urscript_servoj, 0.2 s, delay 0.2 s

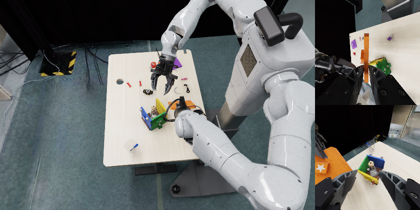R joints -19 -15 -9 -118 75 21 13, 367 -111 216, 31 68 -67, 79 -57 -21, 59. L joints -14 -30 39 -124 22 -23 -18, 293 16 248, 1 -70 -72, 0 72 -70, 10. Camera 428 470 1071, -4 -50 -86, -100 9 0
servoj([-0.3360, -0.2540, -0.1638, -2.0682, 1.3090, 0.3627, 0.2188]) # right
rq_move(64) # right
servoj([-0.2523, -0.5313, 0.6870, -2.1668, 0.3926, -0.3956, -0.3059]) # left
rq_move(224) # left

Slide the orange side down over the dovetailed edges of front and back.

servoj([-0.4808, -0.1775, -0.2681, -2.1449, 1.0316, 0.0334, -0.0387]) # right
rq_move(62) # right
servoj([-0.3015, -0.5452, 0.6655, -2.1797, 0.3094, -0.3954, -0.3778]) # left
rq_move(255) # left
